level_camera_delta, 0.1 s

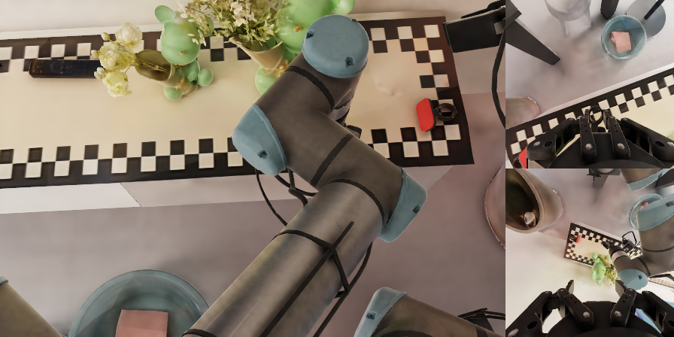R 230 448 313, -19 87 46, -92 0 -38, 87. L 86 814 318, 0 100 0, -95 0 30, 33. Camera 890, -2 95 32, 100 2 0

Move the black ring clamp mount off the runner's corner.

L498496499500500500468
